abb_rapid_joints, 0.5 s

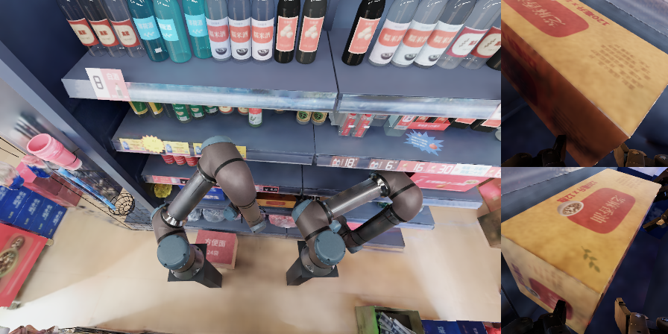R joints 22 -6 121 14 18 -249, 407 -273 -496, 81 54 -24, -9 52 85, 55. L joints 26 -44 127 -45 61 108, 450 -15 -494, 75 -41 -52, -7 74 -67, 54. Camera -196 -11 729, 55 1 -83, -2 -100 -2
T_ROB_R: MoveAbsJ [22.5,-6.3,121.1,14.4,18.5,-248.9], vmax, fine, tool0;
T_ROB_R: g_MoveTo 55.2;
T_ROB_L: MoveAbsJ [26.4,-44.3,126.6,-45.0,60.9,108.2], vmax, fine, tool0;
T_ROB_L: g_MoveTo 54.2;

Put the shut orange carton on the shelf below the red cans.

T_ROB_R: MoveAbsJ [27.8,-9.0,119.3,5.6,13.7,-234.5], vmax, fine, tool0;
T_ROB_R: g_MoveTo 53.9;
T_ROB_L: MoveAbsJ [27.4,-43.0,124.6,-46.6,59.5,108.7], vmax, fine, tool0;
T_ROB_L: g_MoveTo 53.9;
